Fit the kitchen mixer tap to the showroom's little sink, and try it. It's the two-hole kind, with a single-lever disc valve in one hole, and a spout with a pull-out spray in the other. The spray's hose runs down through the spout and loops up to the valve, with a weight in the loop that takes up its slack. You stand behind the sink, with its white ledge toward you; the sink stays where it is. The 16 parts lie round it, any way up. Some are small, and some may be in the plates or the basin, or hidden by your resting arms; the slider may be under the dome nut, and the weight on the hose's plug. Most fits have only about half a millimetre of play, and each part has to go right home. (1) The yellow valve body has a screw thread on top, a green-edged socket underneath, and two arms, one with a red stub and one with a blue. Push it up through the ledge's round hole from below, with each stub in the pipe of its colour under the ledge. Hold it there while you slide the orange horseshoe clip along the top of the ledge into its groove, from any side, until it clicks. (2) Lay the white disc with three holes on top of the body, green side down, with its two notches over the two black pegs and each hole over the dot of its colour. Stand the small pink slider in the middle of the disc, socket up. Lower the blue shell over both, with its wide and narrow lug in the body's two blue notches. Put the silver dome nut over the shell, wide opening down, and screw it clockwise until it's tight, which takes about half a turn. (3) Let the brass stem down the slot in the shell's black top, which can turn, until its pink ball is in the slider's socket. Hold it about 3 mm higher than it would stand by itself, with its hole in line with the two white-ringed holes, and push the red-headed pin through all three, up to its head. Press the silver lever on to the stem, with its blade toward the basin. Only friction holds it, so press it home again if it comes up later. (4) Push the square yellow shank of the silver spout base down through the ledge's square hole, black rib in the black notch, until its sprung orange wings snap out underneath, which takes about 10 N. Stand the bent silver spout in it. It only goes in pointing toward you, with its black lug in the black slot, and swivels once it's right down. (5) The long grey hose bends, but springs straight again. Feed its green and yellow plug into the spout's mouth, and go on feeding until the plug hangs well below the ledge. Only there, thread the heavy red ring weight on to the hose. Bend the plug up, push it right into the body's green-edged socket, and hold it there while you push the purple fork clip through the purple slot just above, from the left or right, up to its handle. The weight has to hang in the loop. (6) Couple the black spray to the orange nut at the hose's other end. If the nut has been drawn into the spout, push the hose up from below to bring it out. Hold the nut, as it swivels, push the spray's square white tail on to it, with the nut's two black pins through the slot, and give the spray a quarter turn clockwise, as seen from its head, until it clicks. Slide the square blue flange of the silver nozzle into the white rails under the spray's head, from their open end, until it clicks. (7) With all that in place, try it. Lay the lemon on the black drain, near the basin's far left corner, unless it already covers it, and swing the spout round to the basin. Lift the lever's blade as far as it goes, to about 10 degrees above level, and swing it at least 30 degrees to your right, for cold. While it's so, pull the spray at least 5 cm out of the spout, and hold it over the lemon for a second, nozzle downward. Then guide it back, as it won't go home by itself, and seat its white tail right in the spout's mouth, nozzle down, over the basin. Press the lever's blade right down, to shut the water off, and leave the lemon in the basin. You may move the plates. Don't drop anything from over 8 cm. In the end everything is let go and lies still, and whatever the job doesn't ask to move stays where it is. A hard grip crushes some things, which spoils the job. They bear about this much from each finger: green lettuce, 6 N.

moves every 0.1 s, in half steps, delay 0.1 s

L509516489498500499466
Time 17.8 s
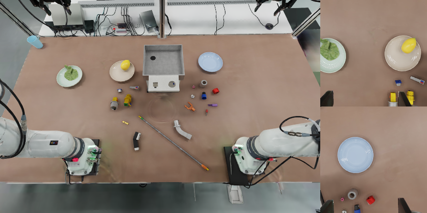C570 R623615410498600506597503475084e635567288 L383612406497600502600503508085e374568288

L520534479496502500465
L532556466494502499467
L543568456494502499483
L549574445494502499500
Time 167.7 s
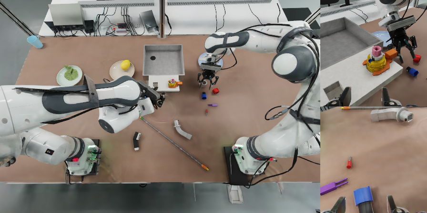C570 R578717363486567427406514531057e625596328 L500664333552553567578502438042e383565254

R501504503496484514500 L507498500
R501504503495486513500e518524520 L507498500
R502504501495484513500e523524521 L507498500
R502506501495484516500 L505498499
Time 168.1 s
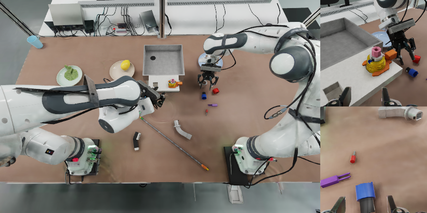C570 R579720363489567427404511525057e625598329 L500663333552553567578501438042e383565254

R499502502493488515500
R499504502495488513500
R499504502495488513500
R497500501496488511500e517520515
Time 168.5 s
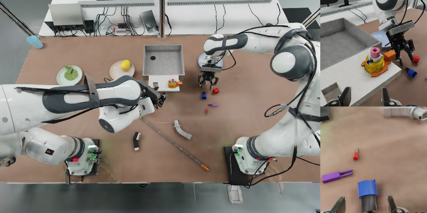C570 R580722363491567426402509520057e627600331 L501663333553553566578501437042e383565255

R495496501496490511500e515518514
R493494500496494511500
R493492503495496509500
R493492503495496509500
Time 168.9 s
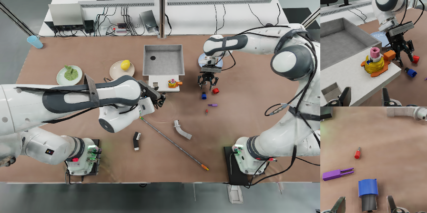C570 R581723363492566426402507518057e628601332 L501663333553553566578500437042e383565255

R493492500495496509500
R493492500495496509500
R493492500495496509500
R493492500496496507500
R493492500496494507500
R493492500496494507500
R493492500495496509500
R493492500495496509500
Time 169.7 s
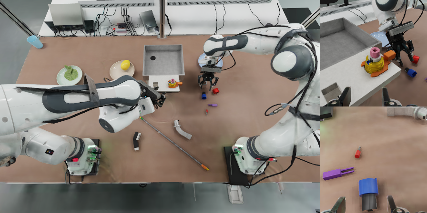C570 R581723363492567426402507517057e628602332 L501663333553553566578500437042e383565255

R493492500495496509500
R493492500495496509500
R493492500495496509500
R493492500495496509500
R493494500496496507500
R495496501497498505500
hold
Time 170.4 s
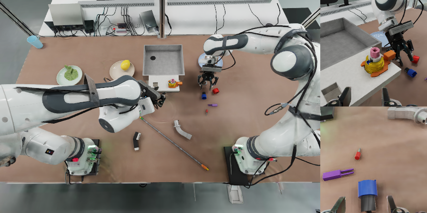C570 R580722363491565425401505516057e629602332 L501663333553553566578500437042e383565255

hold
hold
hold
hold
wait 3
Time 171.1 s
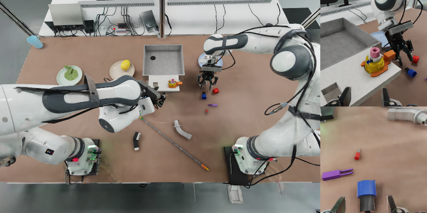C570 R580722363491565424401504515057e629603333 L501663333553553566578500437042e383565255

R501502498499498502500
R503506499
R503508499501496503500
R504510500
R504510500502496501500e518512509
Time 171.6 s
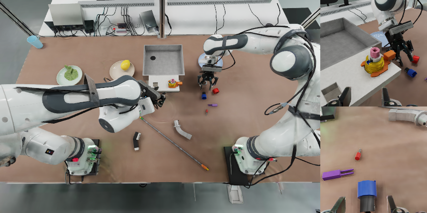C570 R580722363491564424401503514057e629603333 L501663333553553566578500437042e383565255

R503508502e523512509
R503508502
R502510504501500498500
R502510504
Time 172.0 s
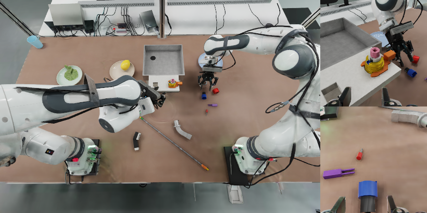C570 R580722362491564424401501512057e631604334 L501663333553553566578500437042e383565255

R501510503
R499508502
R499506502
R499504502
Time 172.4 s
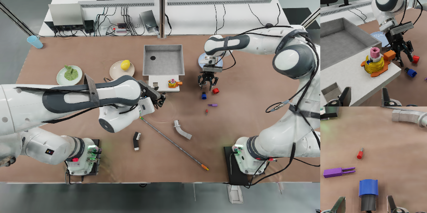C570 R581723363491564424401500512057e632605334 L501663333553553566578500437042e383565255

R499504502
hold
hold
hold
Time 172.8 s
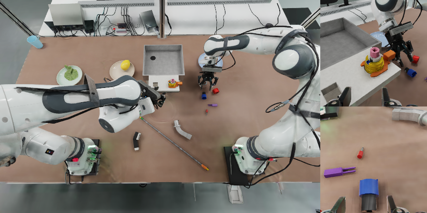C570 R581723363492564424401502512057e632605334 L501663333553553566578500437042e383565255

hold
hold
hold
hold
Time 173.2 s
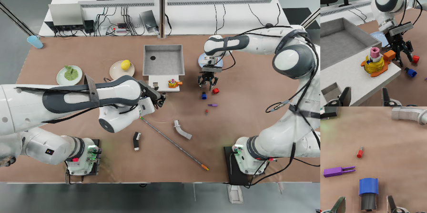C570 R581723363492565424401502512057e632605334 L501663333553553566578500437042e383565255

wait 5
R501508491
R500516481
R499524471
R501528463
R502522466e523496500
R504516470502500501500e529496499
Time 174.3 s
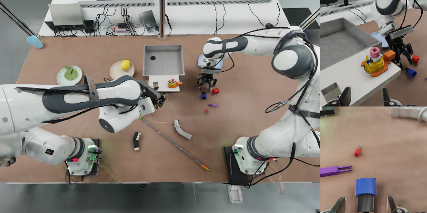C570 R580726361492565424401502512057e632606334 L501663333553553566578500437042e383565255

R500510472
R503506476
R505504475
R505506475
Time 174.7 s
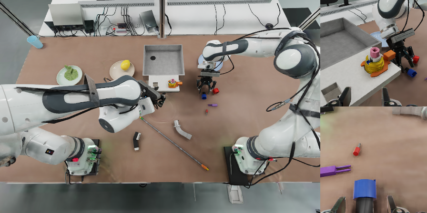C570 R579729358493565425401502512057e634606335 L501663333553553566578500437042e383565255

R503504476e529498499
R504504477e531500500
R503502479
R504502481
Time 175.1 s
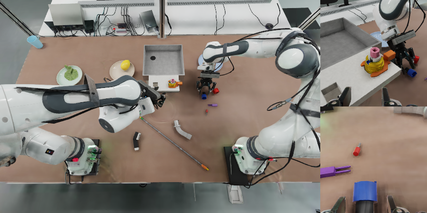C570 R579730357493566425401503511057e635606335 L501663333553553566578500437042e383565255

R503502483
R501500482
R500500484e524500498
R502498485e524498498
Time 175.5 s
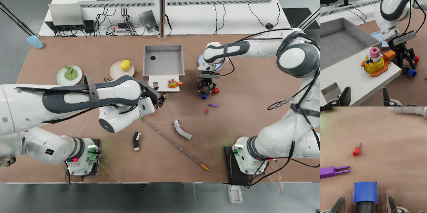C570 R580731356493566425401502512057e636607335 L501663333553553566578500437042e383565255

R502498485
R504498486
R504498486
R504498486
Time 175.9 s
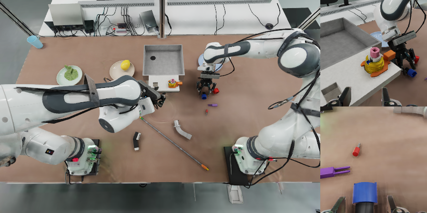C570 R579731356493566425401502512057e638607335 L501663333553553566578500437042e383565255

R504498486
R503498488
R502498492
R502498497
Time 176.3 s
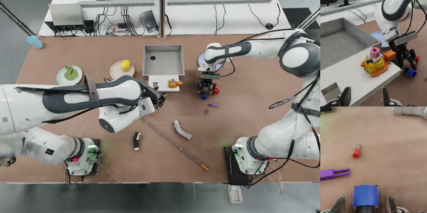C570 R580731355492565425401502512057e639607335 L501663333553553566578500437042e383565255

hold
hold
hold
hold
hold
